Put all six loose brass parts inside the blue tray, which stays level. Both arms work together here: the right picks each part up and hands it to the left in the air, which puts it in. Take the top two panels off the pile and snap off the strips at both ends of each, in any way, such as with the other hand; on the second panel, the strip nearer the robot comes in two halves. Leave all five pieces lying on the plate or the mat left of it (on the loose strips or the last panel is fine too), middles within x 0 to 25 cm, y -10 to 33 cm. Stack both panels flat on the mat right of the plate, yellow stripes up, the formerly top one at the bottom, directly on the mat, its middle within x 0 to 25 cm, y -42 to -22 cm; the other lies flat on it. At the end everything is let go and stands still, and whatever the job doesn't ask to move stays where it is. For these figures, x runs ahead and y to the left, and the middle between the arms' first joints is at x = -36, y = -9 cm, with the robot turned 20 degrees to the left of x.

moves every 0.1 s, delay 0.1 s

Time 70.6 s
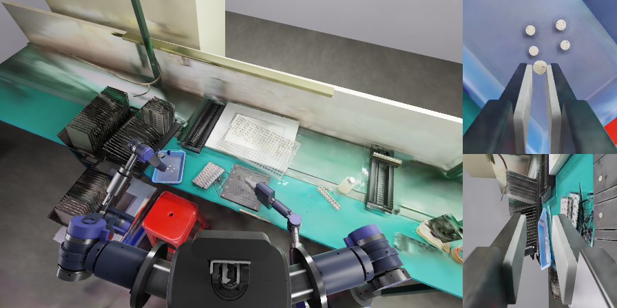C557 R524791393433516572515599492016e578779249 L409807421518596521574501433009e364771334

R500502499 L500527499
L500520499
Re526508503 L500510500500500500516
Re526508503 L500502500500500500516
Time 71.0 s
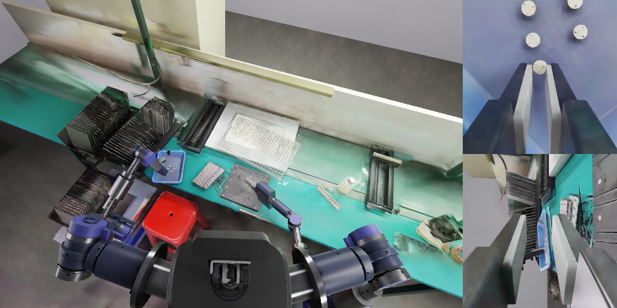C557 R524791393433516572515599492016e585781249 L408817420518596520575500434014e363773330

L500500500500500500505
hold
hold
hold
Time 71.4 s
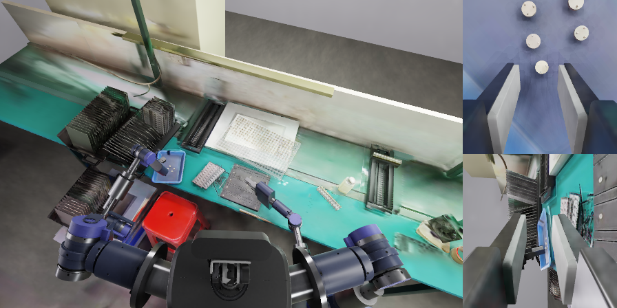C557 R524791393433516572516598492016e589783250 L408817420518596520575500434025e363773330

L500493500
L500486500
Re519505504 L502472500
Re524506505 L504461500
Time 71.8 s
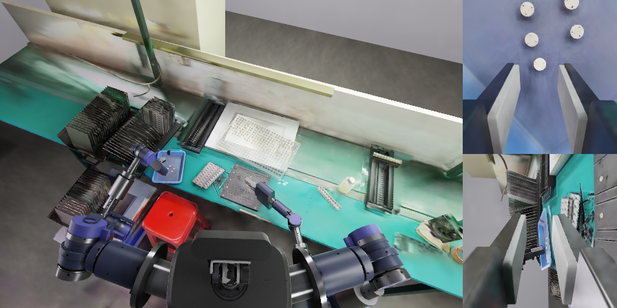C557 R524791393433516572515599492016e591783250 L408814419517597519575500433025e364773331

L513464500500499500512
L522468501500499499512
L535479500499499498515
Re520505505 L548488499499498497512
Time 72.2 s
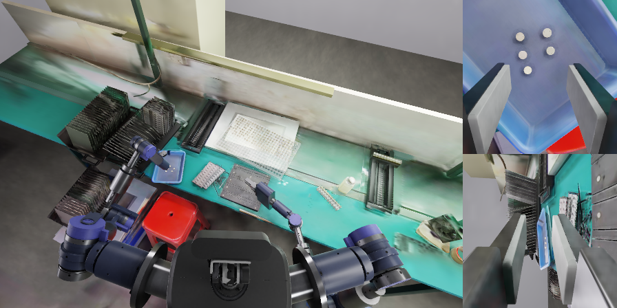C557 R524791393433517572516598492016e596784251 L417799419518596519576499435045e371770339

Re521505505 L557492498499498496517
L560495498499497496514
L561497497499497496517
L562497497499498496514
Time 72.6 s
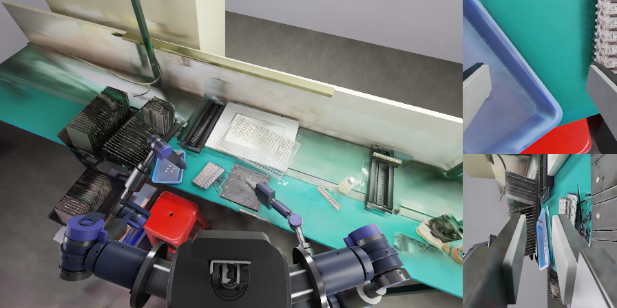C557 R524792393433517572516598492016e600785251 L439797417522596518578493438067e384770343

L555497498499498497513
Re513502504 L547497498499498498510
Re512502504 L534504498499499498506
L522511499
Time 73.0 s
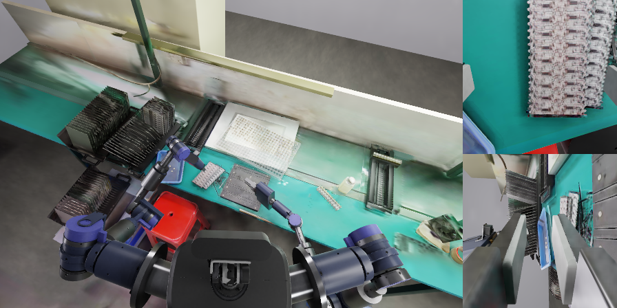C557 R524792393433517572515598492016e602786252 L464796416527595517579488440088e398770344

L511514499
L505515499e505506491
L501509499e504504494
L501503499
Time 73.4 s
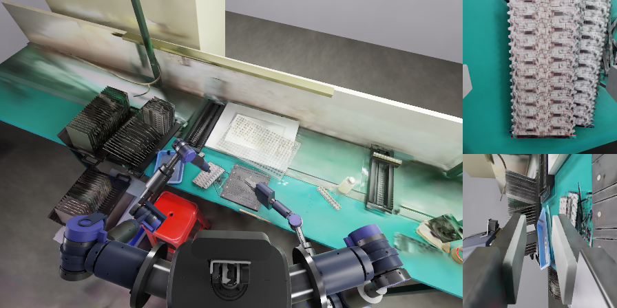C557 R524791393433517572515598492016e603786252 L467802415526595516580488441089e401771343

hold
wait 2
L501507501
L502514502499499499500
L504526502
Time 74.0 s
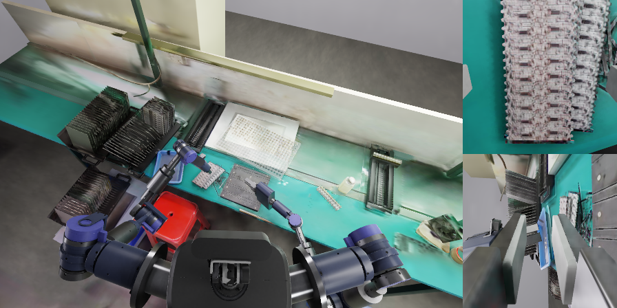C557 R524791393433517572515598492016e603786252 L467803416527595517580488441089e402771342

L506534503499500500500
L505527501
L503518499
L501509499500500500473
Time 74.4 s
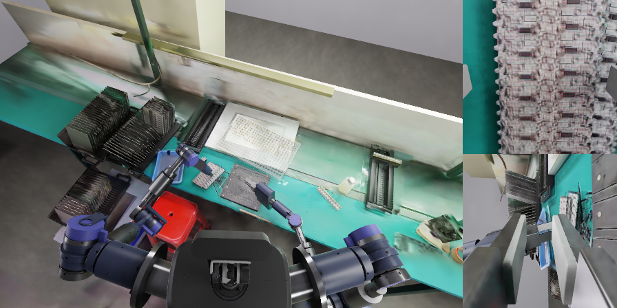C557 R524791393433517572515598492016e603786252 L468815417527595516580487442089e401773339

L500502499499500500473
L500500500500500500487
L500500501500500500487
L500500500500500500487
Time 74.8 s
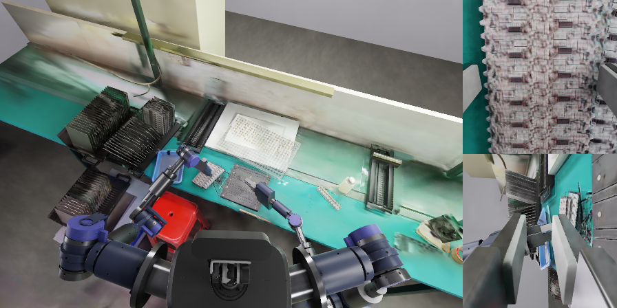C557 R524791393433517572515598492016e603786252 L468816417527595516580487442076e401773339

hold
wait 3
L500500500500500500514
L500500500500500500506
hold
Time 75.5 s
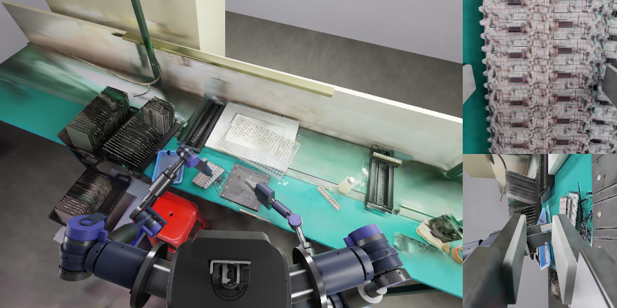C557 R524791393433517572515598492016e603786252 L468816417527595516580487442084e401773339

hold
hold
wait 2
L501502500
L501504500
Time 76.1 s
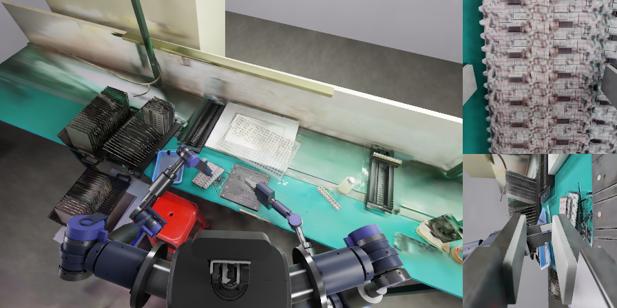C557 R524791393433517572515598492016e603786252 L468816417527595516580487442082e401773338

L500502500500500500480
L500500500500500500480
L500500500500500500487
L500500500500500500487
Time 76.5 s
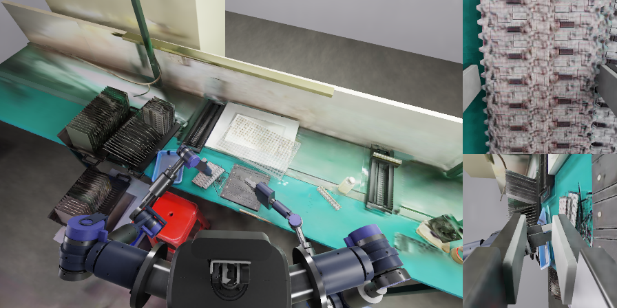C557 R524791393433517572515598492016e603786252 L469817417527595516580487442076e401774338

L500500500500500500487
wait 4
L499493500
L498486501
L499477502499495500490
L501471502499491500490
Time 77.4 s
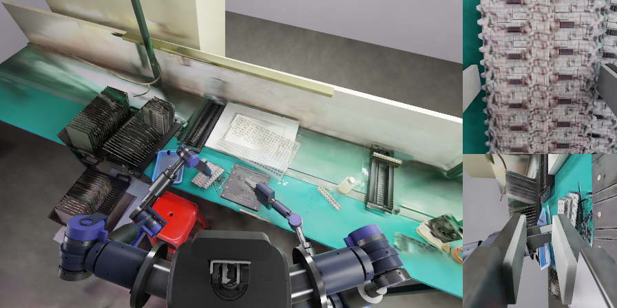C557 R524791393433517572515598492016e603786252 L468813416526595515582486444076e403773339

L506478500498483501490
L510486499497476501490
L515490498496468502490
Re506501502 L518492496494461502490
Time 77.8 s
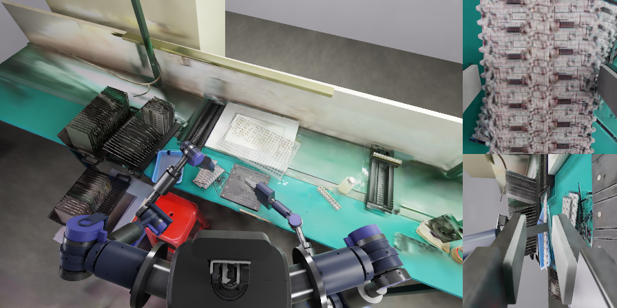C557 R524791393433517572515598492016e603786252 L471806417520596519595486472076e410771340

Re507501502 L520492496494459502490e536485506
L522491495494457502490e534481510
R495501502 L520492496494458503490
R490502505 L521491496494458503490
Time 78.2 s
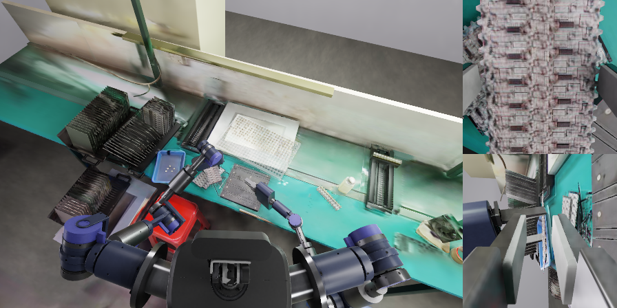C557 R524792393433517572515598492016e604786253 L479803415504598517592490538076e426765342

R483503509 L519491496494463502490
R477504511 L517492497495469502490e517474516
R475504512500500500506 L512494498497478501490e504481517
R475504513500500500506 L506496499498487501490
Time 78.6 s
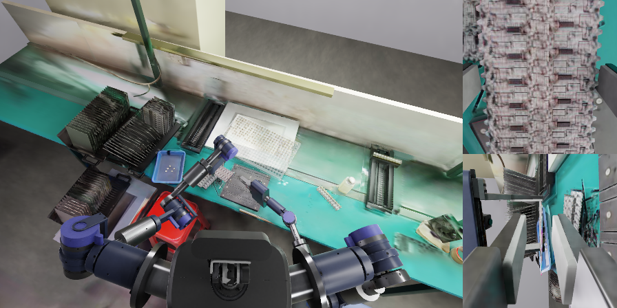C557 R515794398433517572515598491020e599787258 L487800413494600507558497582076e439755346

R481503510e497503517 L503498500499494501490
R487502507e504503514
R493500503 Le490499507
Le490499507
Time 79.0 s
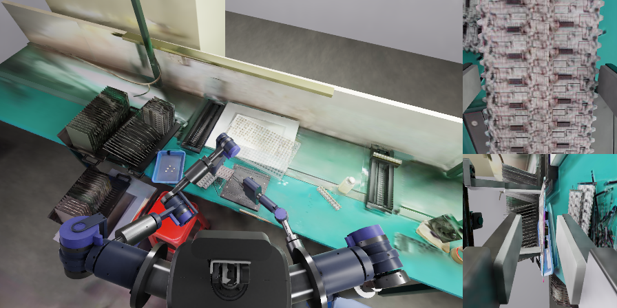C557 R509794401432516572515599491022e596787263 L487800412492599506553499585076e439752348

hold
hold
hold
hold
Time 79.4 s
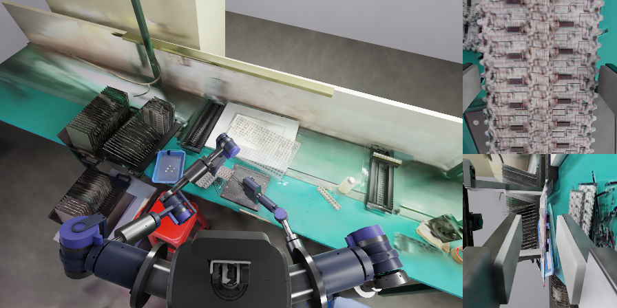C557 R508794401433516572515599491022e596788264 L487800413492599506553499585076e438752349

hold
hold
hold
hold
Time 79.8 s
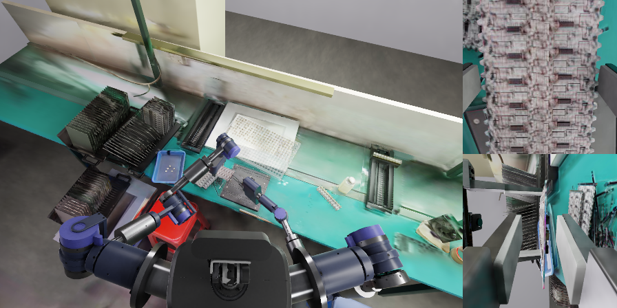C557 R508794401433516572515599491022e596788264 L487800412492599506553500585076e438752349

hold
R500502500500500501492
R500504499500500502492
R497504501
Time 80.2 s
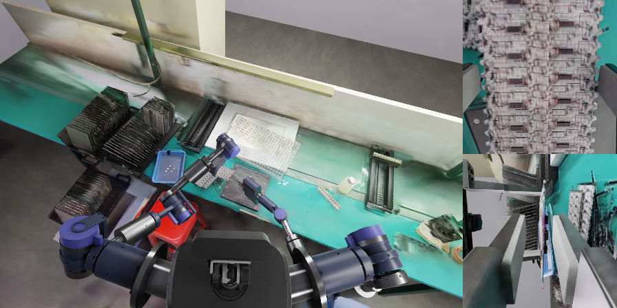C557 R508795401432515572513599491015e597788264 L487800412492599506553500585076e437752349

R494502503
R496500502
Re504501503
Re505501503
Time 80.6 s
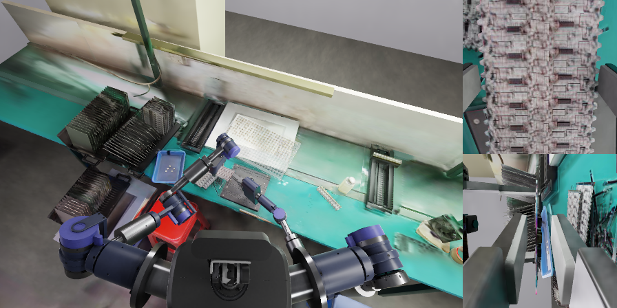C557 R507796402432515572513599491015e598788265 L487800412492599506553500585076e437752349

hold
hold
hold
hold
R500500500500500500485
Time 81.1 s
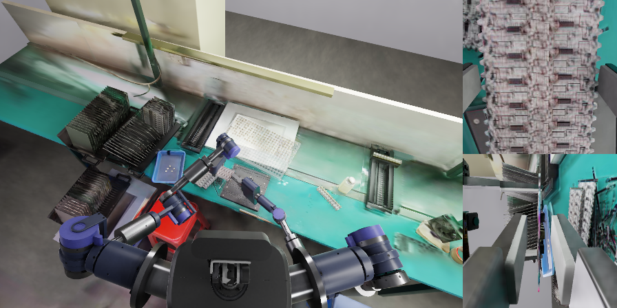C557 R507796401432515572513599492015e598788266 L487800412492599506553500585076e437752349

R500500500500500500485
hold
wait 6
R499500500498500495500
R500499501495500490500
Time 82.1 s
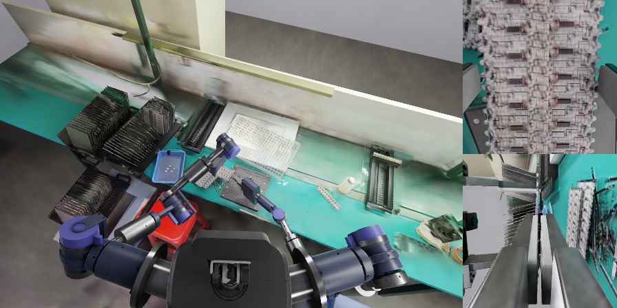C557 R507796402432517572515598491002e596788266 L487800413492599506552499585076e437752349

R501499501491500482500
R499499499487500477500e444485510 Le488498509
R501498499489500480500e468492520 Le486497511
R502495501493500486500
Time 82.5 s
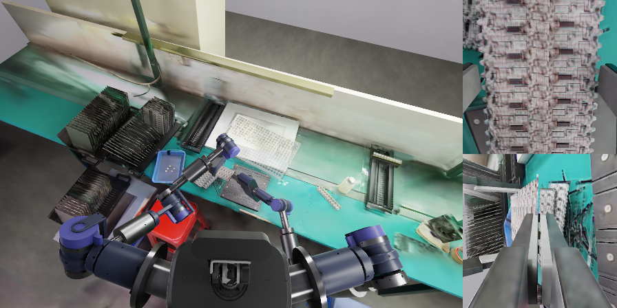C557 R507796402442548566542587474002e577783268 L486800413491599506552500585076e435751351

R510501494492500486500 L500500500501505499490
R520506489491500484500e503503523 L500500500501511499490
R520511489492500486500e517509525 L499498500503521498490e473504510
R519518490494500487500 L498497501504530497490e463506511
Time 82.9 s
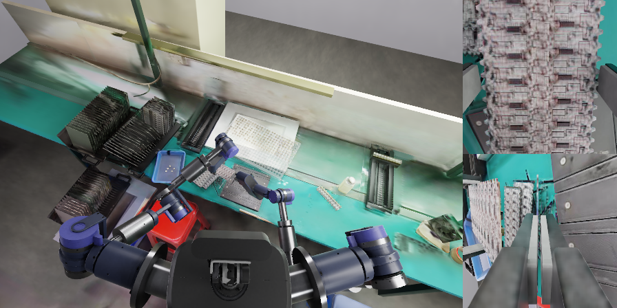C557 R512798398452565559557574464002e574783275 L488797414495599510564496577076e432752352

R513528493497500493500 L496498501505538497490
R507537496e535512499 L495499501506542497490
R504531497e538512504 L497500498506543497490
R504521499 L498501497506543497490
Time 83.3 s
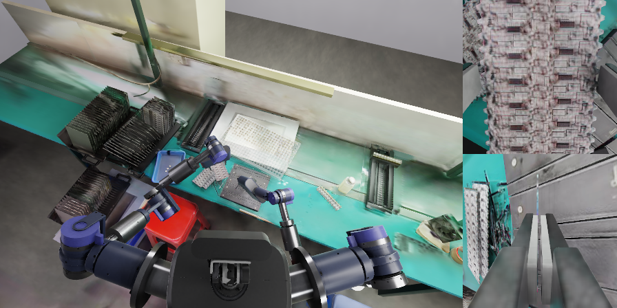C557 R518812396459572556564567461002e583786277 L487795416511598519597486519076e415756355

R502511500500500500514 L499502496505543497490
R500503500500500500511e513504507 L499503495505544497490
R501494499e514504511 L501504492504544497490
R503488499 L501505491504544498490
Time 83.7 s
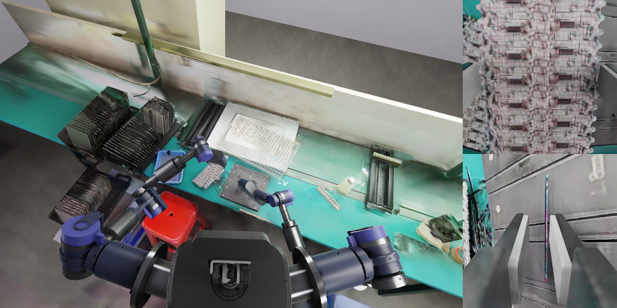C557 R518814395459572556563567461013e589788278 L487794416528595516586483451076e402756358

R503479499502500504500 L502506490504544497490
R504473499504500507500 L503507490504544497490
R502476499508500513504e529504485 L503507489504544497490e492490508
R500481498511500519500e541504474 L503507489504543497490e498488509
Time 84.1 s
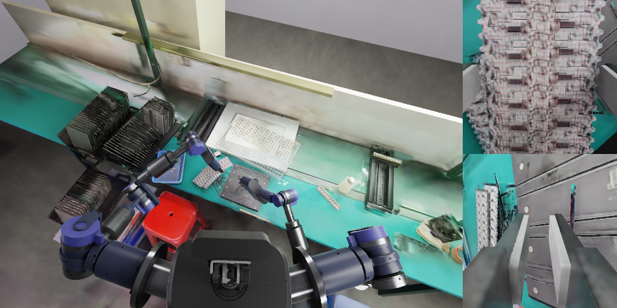C557 R518803395453564560557574465014e594788277 L488795415538592504541487410076e395753361

R500482499513500524506 L505506487504543497490
R500482498515500526505 L504507489504542498490
R497487501512500522500 L504507489502538498490
R493494503509500516500 L504505489502533498490
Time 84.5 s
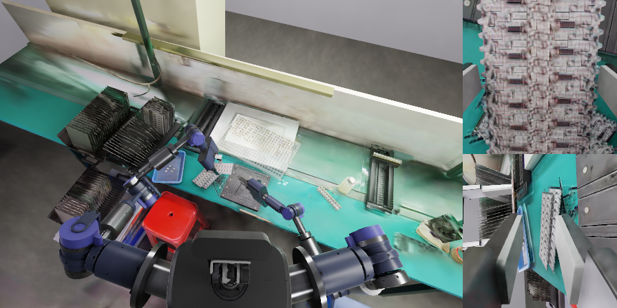C557 R517795395435527571524596485021e615789269 L490797414539591485470498405076e398747365

R484497509506500510500 L502505491501522499490
R478501514503500505500 L501503493499513500490
R482502513e484503513 L498503494499506501490
R486501508e483502505 L498502495
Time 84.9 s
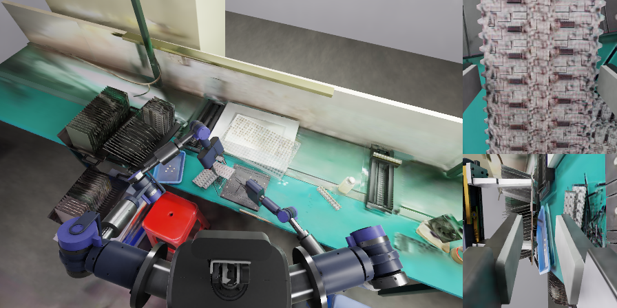C557 R510795399432516572516598493021e622790275 L491798413536591479447502415076e403742368

R493501503 L497503495
R498500501 L497503494
L497503494
L497503495
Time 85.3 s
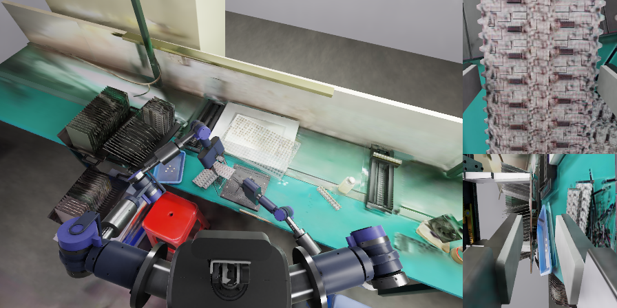C557 R508795400432516572515599492021e618790276 L492798412536591479447501415076e403742368

L499501497
L499501498
hold
hold
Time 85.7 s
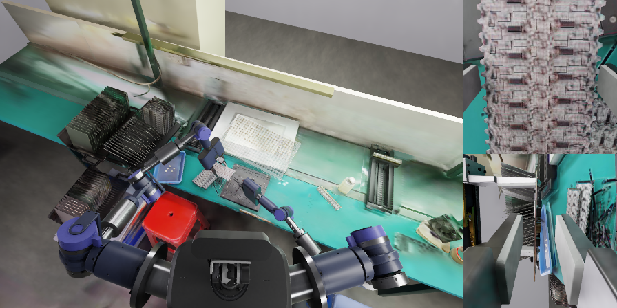C557 R508795400432516572515599492021e618790276 L491798411535591478447500415076e403742368

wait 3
R499499499499501501494
R498498499498502501494
R496498502
R493501503
